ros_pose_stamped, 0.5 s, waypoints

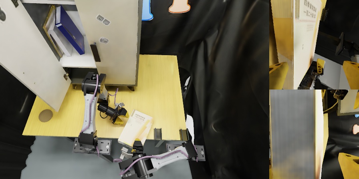R 56 13 68, 95 6 -30, 30 -9 95, 75. L 196 100 108, -33 -89 -32, 19 -39 90, 90. Camera -130 30 1160, 47 1 -88, 6 -100 2
right_pose: {position: {x: 0.0555, y: 0.0129, z: 0.0680}, orientation: {x: 0.582, y: 0.557, z: 0.455, w: 0.381}}
right_gripper: {position: 0.0753}
left_pose: {position: {x: 0.1965, y: 0.1002, z: 0.1077}, orientation: {x: 0.812, y: -0.015, z: -0.191, w: 0.551}}
left_gripper: {position: 0.0902}

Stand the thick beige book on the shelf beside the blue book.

right_pose: {position: {x: 0.0561, y: 0.0243, z: 0.0937}, orientation: {x: 0.574, y: 0.558, z: 0.463, w: 0.380}}
right_gripper: {position: 0.0000}
left_pose: {position: {x: 0.1965, y: 0.1003, z: 0.1075}, orientation: {x: 0.812, y: -0.015, z: -0.191, w: 0.551}}
left_gripper: {position: 0.0909}
